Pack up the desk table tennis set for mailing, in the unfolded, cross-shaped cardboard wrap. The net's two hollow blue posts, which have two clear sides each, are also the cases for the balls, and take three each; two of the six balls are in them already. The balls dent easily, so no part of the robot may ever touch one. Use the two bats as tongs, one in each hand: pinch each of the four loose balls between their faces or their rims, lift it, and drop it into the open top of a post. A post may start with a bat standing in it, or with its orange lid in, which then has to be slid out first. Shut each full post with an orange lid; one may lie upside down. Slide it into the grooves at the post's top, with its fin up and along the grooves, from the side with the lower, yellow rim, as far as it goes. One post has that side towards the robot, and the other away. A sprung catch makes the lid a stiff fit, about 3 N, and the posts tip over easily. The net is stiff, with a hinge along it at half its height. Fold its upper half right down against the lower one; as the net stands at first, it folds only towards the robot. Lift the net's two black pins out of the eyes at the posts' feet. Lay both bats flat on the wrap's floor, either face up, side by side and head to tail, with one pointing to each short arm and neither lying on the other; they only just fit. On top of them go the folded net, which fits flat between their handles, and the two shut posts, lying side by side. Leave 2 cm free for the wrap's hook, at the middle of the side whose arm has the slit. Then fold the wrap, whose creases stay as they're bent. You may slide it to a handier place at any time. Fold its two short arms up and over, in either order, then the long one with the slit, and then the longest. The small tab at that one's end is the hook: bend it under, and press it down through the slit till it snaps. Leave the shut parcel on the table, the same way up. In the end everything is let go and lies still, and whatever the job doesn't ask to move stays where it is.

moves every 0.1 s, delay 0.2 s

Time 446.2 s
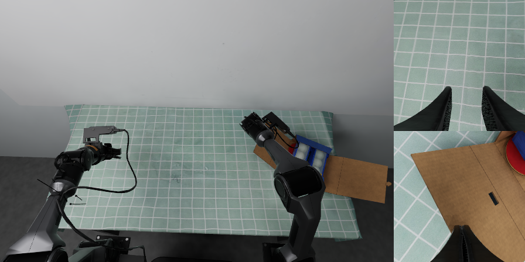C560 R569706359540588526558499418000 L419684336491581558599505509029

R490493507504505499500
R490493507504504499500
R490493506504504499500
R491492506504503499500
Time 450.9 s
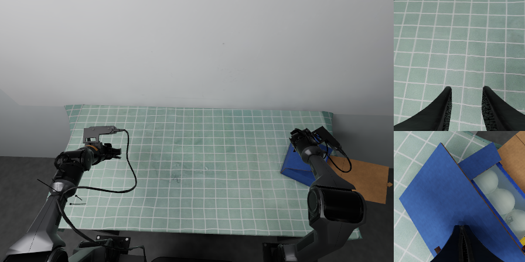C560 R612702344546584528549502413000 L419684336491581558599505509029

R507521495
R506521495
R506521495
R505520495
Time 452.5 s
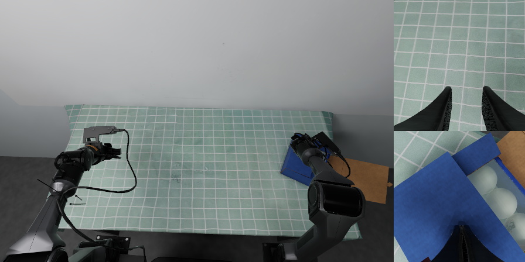C560 R615709343546585527549501413000 L419684336491581558599505509029

hold
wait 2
R501487500
R502474499
R515472494498499497500
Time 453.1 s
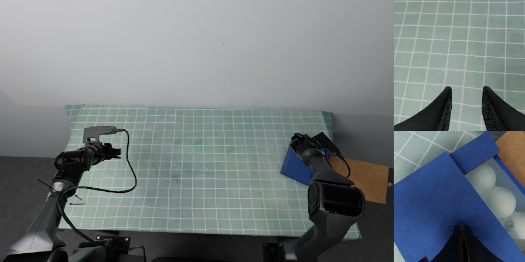C560 R615710342546585526548501412000 L419684336491581558599505509029

R528470492499497495500
R530475493500496494500
R533479491499496493500
R535482490498495492500
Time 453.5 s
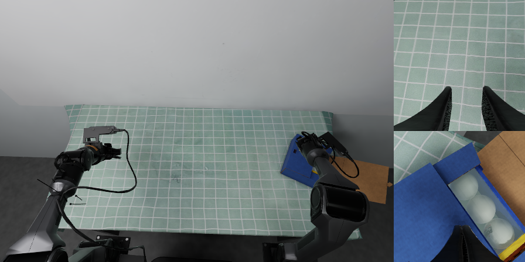C560 R620706338548585522548495413000 L419684336491581558599505509029

R538483489498495492500
R540482488498494492500
R540482488498494492500
R539482489498493491500
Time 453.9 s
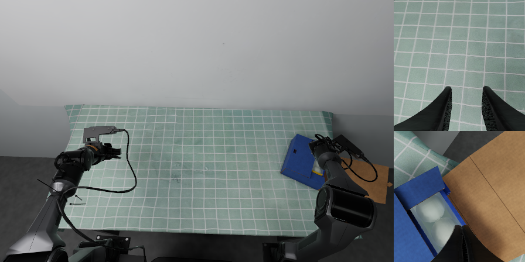C560 R632704332553583517549487414000 L419684336491581558599505509029

R539481489498493491500
R540481489498493491500
R539480489498493491500
R539480488498493491500
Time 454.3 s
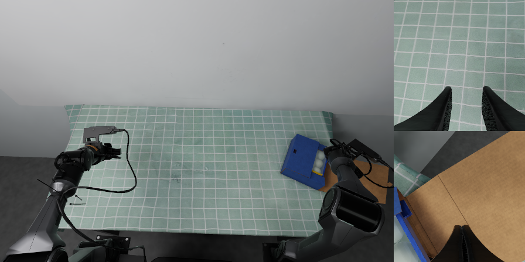C560 R645702325557581514551478417000 L419684336491581558599505509029

R540480488498493491500
R540480488498493491500
R540480488498493491500
R540480488498493490500
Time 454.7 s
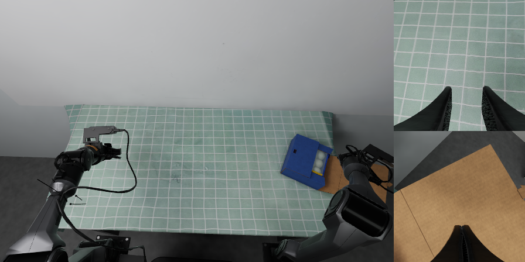C560 R657700318562578512553470421000 L419684336491581558599505509029

R540481489497493490500
R539482489497493491500
R536482491497493492500
R532483493498493492500
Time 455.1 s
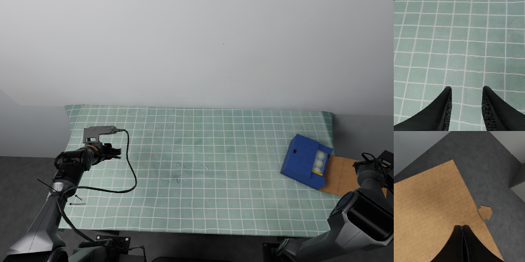C560 R669697311567573511554462425000 L419684336491581558599505509029

R527483495499494493500
R520485499500495494500
R516485501500496495500
R514486502500496495500
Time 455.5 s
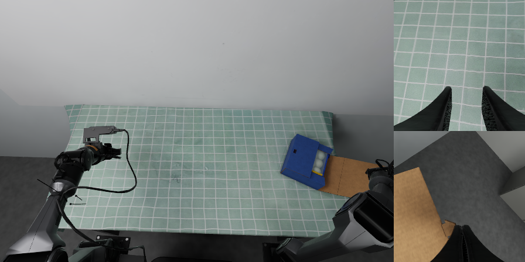C560 R678695305570571510555456429000 L419684336491581558599505509029

R514486503500496495500
R513487503501496495500
R512487503501496495500
R511486503501496496500
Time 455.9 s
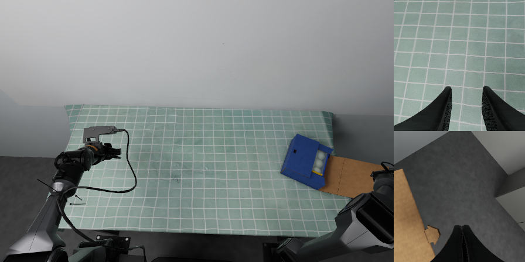C560 R682695303571569510555453431000 L419684336491581558599505509029

R511486503501496496500
R510487504501496496500
R507488506502497497500
R505488508503498497500
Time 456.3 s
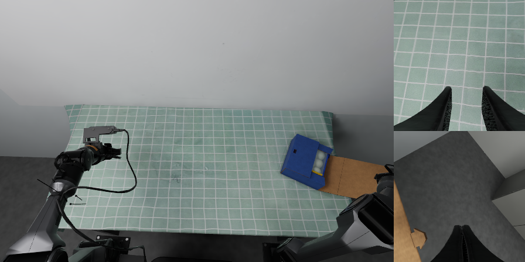C560 R684694301572568510556451433000 L419684336491581558599505509029

R504488508503498497500
R503488508503498497500
R503488508503498497500
R503489507502498497500
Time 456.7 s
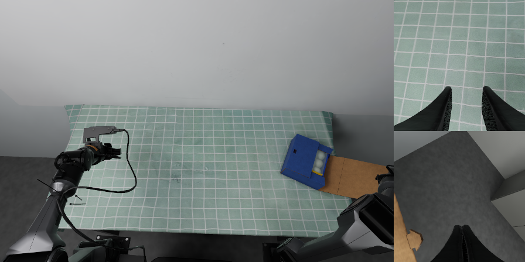C560 R685694301572568510556450433000 L419684336491581558599505509029

R502492505
R501495503
R499497502
R499497501
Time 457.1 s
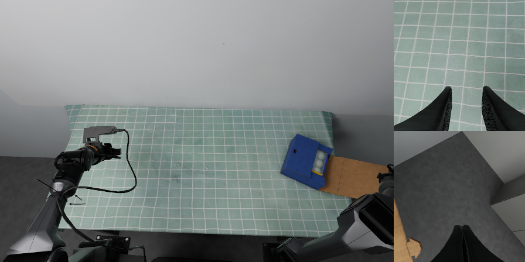C560 R686692303574566512556450434000 L419684336491581558599505509029

R499498501
R499498501
hold
hold
hold
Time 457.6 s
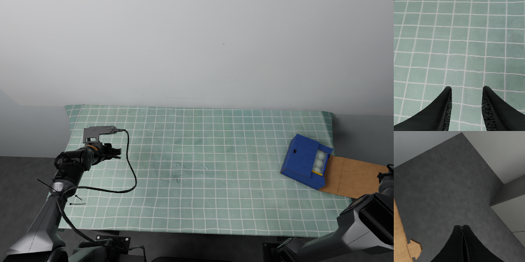C560 R686691303574566513556450434000 L419684336491581558599505509029

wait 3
R499509500
R499518501501500501500
R496524503
R493530504
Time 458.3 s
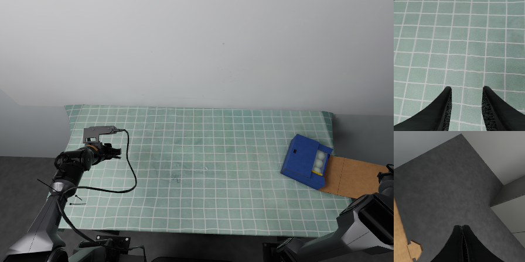C560 R686691303575565513555450433000 L419684336491581558599505509029

R485526506
R479518509
R476512511
R476508509
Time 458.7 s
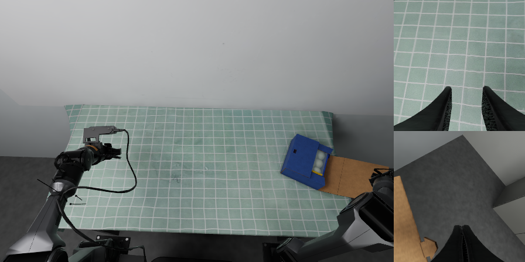C560 R683697305574565515556451433000 L419684336491581558599505509029

R484504503
R486501502
R488498501
R488496500499503500500
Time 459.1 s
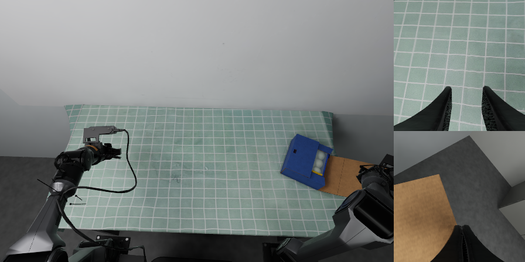C560 R676698310573566516558452434000 L419684336491581558599505509029

R491499498499503501500
R489496498498502501500
R486492499
R489494498
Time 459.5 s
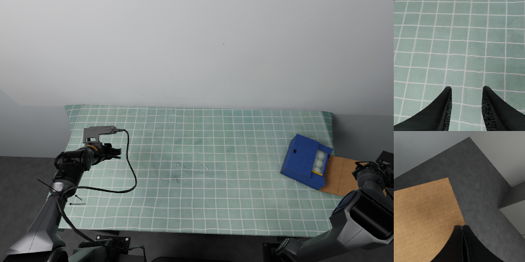C560 R673696312574566516557453433000 L419684336491581558599505509029

R494498497
R498503496
R500503494
R500503495
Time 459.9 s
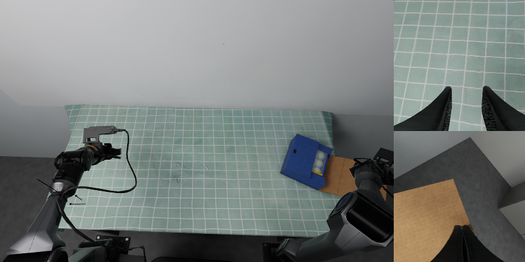C560 R670694314574566516557452434000 L419684336491581558599505509029

R500503495
R500503495
R499502497
R499502498
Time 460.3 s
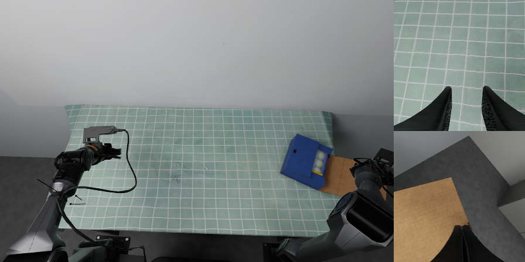C560 R670694313574566515557452433000 L419684336491581558599505509029

hold
hold
hold
hold
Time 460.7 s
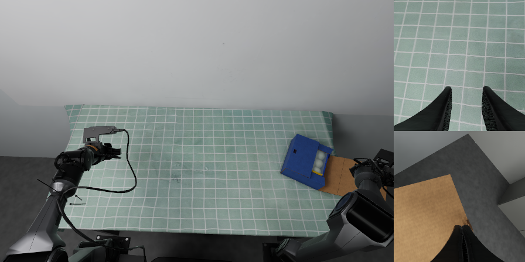C560 R670694312574566514556452433000 L419684336491581558599505509029

R495495490
R490489479
R489490475506501503500
R492493476513502505500
R494499483519503507500
R495502490522503508500
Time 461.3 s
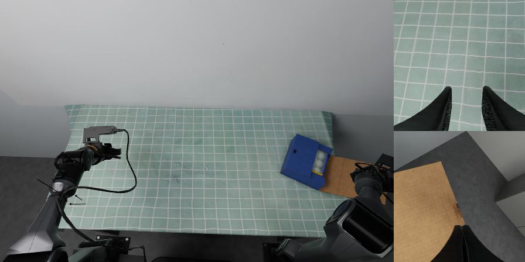C560 R667692305573567514556453432000 L419684336491581558599505509029

R496503494523503508500
R496502495524503508500
R495502495524504508500
R495502494525504508500
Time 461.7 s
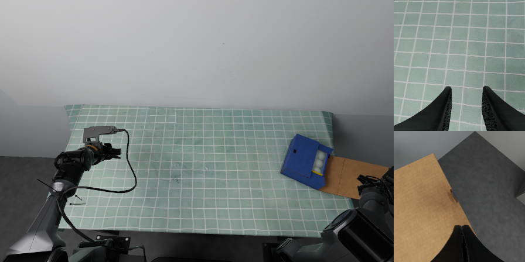C560 R665693300568569525556473421000 L419684336491581558599505509029

R495503494525505507500
R495504493525505507500
R495504493524506506540
R495504493524506505540
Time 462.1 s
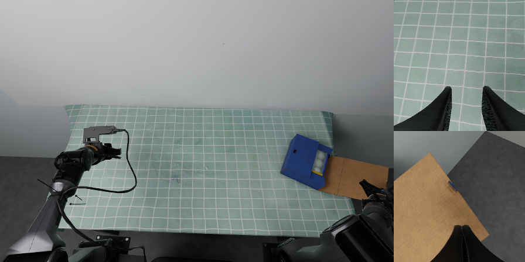C560 R663695297564567537551498414000 L419684336491581558599505509029

R496504493524506504540
R497504492524506504529
R499506493524506504516
R500509493524507505506
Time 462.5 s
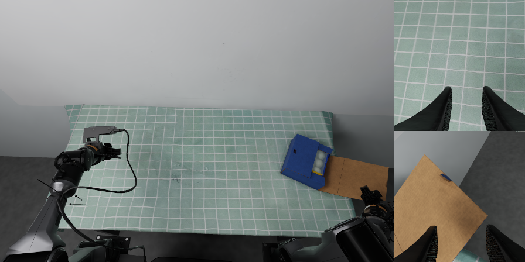C560 R660698293564560548543523413050 L419684336491581558599505509029

R502512495524507505500
R504512495524507505500
R504508498517505503500
R504506499515504502500
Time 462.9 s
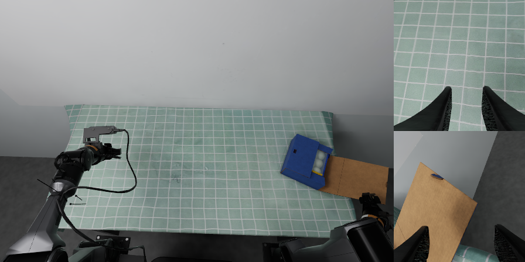C560 R660702291565551556535545418060 L419684336491581558599505509029

R505507500514504502500
R505508499514504502500
R505507499513504502500
R505506498511503502500
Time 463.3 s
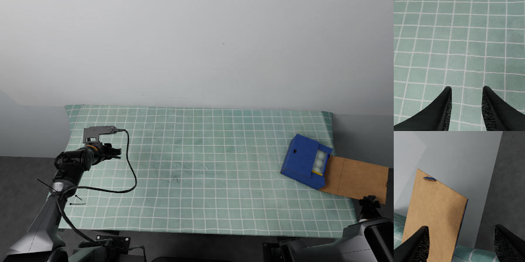C560 R661705290566544560529559424060 L419684336491581558599505509029

R505506498511503502500
R504506498511503502500
R503504499508502501500
R502501499506502500500
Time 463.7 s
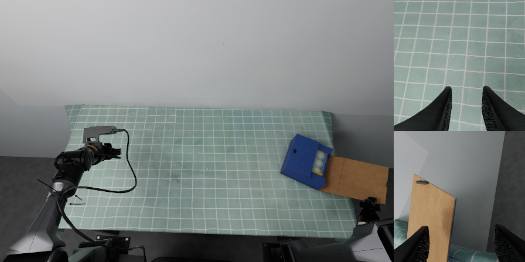C560 R662707290567540562525567430060 L419684336491581558599505509029

R502500499504502499500
R502499499503501499500
hold
hold
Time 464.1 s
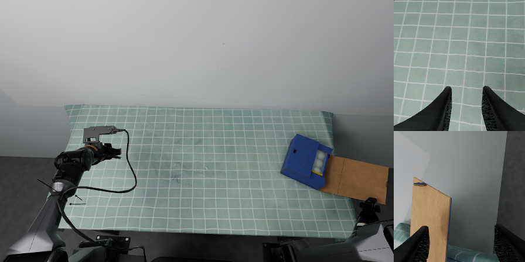C560 R662708289568537563524570433060 L419684336491581558599505509029

hold
hold
hold
hold
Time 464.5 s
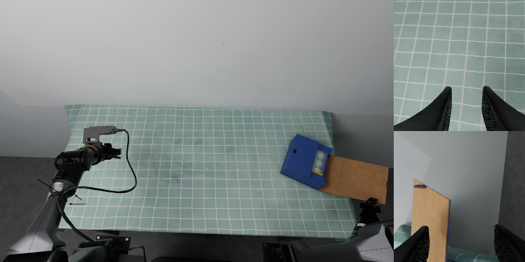C560 R662708289569536563524571434060 L419684336491581558599505509029

hold
R505499510
R510497519
R515496527
R517497530
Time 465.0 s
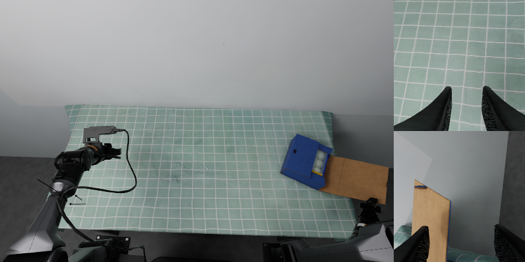C560 R663708290569535563524571434060 L419684336491581558599505509029

R510490527499500500500
R503483523
R491473518495495496500
R483462515492491491500
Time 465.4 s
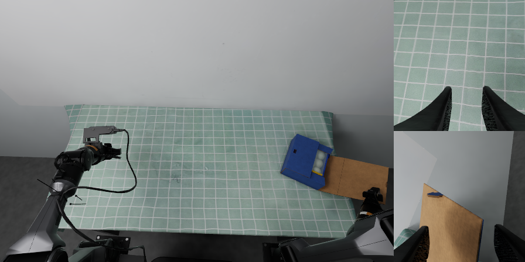C560 R667706299568536564526570434060 L419684336491581558599505509029

R475459514489487487500
R468460516488484486500
R464464517487483485500
R462467518487483484500
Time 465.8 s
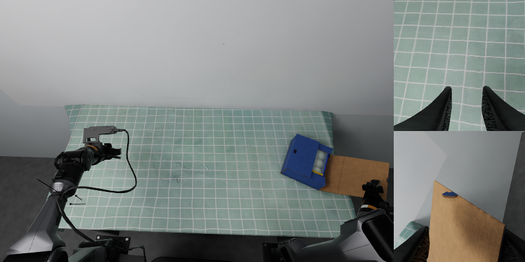C560 R662696303565536567537562431060 L419684336491581558599505509029

R460472518488483484500
R459475518488483483500
R458479518488483483500
R457481518488484482500
